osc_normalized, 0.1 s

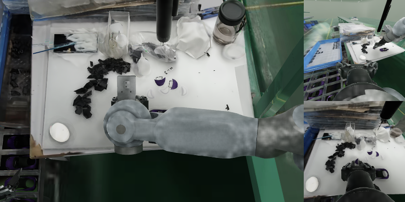R 504 59 11, 50 1 -87, 1 -100 -1, 20. L 305 346 139, 78 -21 -59, -26 -97 0, 102. Camera 155 3 991, 33 0 -94, 0 -100 0

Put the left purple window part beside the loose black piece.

[0.000, 0.000, 0.000, 0.001, 0.007, -0.001, 0.85, 0.000, 0.000, 0.000, 0.000, 0.000, 0.000, -1.00]
